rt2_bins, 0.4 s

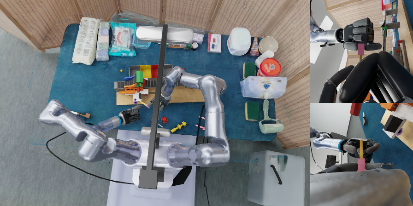R 263 55 121, -43 85 -30, 33 -16 -93, 14, tips -10 102 112, -23 123 133, -28 81 85, -45 82 78, -63 85 73. L 262 100 112, 63 -69 34, 33 -16 -93, 25, tips -5 92 120, 14 119 146, 16 84 79, 34 89 74, 51 87 66. Camera -70 -10 1304, 29 3 -96, 9 -100 0

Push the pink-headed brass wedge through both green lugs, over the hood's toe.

0 128 128 128 128 128 128 255 128 128 128 128 128 128 128 128 128 128 128 128 128 128 128 135 121 131 128 128 128 196 128 128 128 128 128 128 128 128 128 128 128 128 128 128 128
